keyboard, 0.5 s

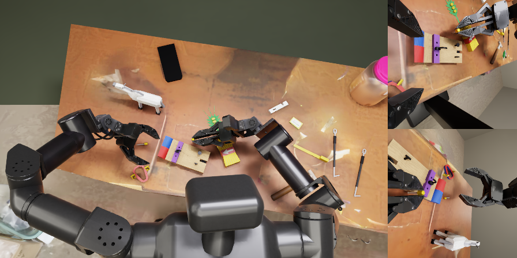R 21 1224 374, -88 48 -7, -8 -1 100, 10. L -140 1205 317, 66 71 -23, -34 0 -94, 99. Camera 1315, 1 95 32, 100 -1 0

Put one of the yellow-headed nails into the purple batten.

R> a23 r1 s6 k1 q2 j5 x10
